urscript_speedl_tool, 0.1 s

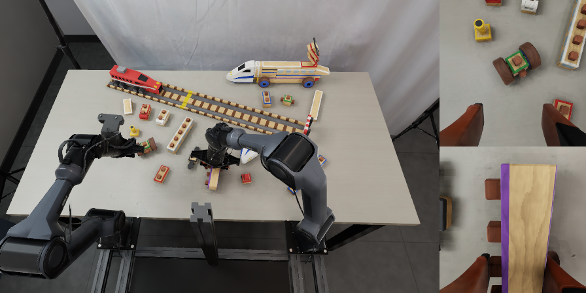R -35 863 420, -10 99 3, 98 10 -14, 43. L -312 738 433, 7 87 49, 99 0 -13, 50. Camera 903, -1 86 50, 100 2 0

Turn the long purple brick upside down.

speedl(in_tool([0.000, -0.099, -0.011, 0.61, 0.26, 0.12]), a=5) # right
rq_move(181) # right
speedl(in_tool([0.000, 0.000, 0.000, 0.00, 0.00, 0.00]), a=5) # left
rq_move(123) # left
